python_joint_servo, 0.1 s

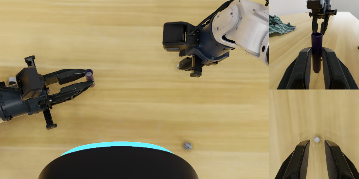R joints -72 -48 99 16 51 21 41, 304 -86 32, 2 38 -93, 100 -7 -1, 19. L joints -9 35 -35 34 -43 -35 -63, 256 69 70, 33 -95 1, -95 -33 1, 13. Camera 0 1 842, 30 -1 -95, 1 -100 1
right.servo_j([-1.253, -0.836, 1.732, 0.279, 0.885, 0.369, 0.717])
right.gripper.move(0.019)
left.servo_j([-0.164, 0.605, -0.610, 0.590, -0.748, -0.604, -1.108])
left.gripper.move(0.013)

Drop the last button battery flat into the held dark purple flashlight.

right.servo_j([-1.252, -0.834, 1.738, 0.284, 0.877, 0.368, 0.721])
right.gripper.move(0.020)
left.gripper.move(0.000)
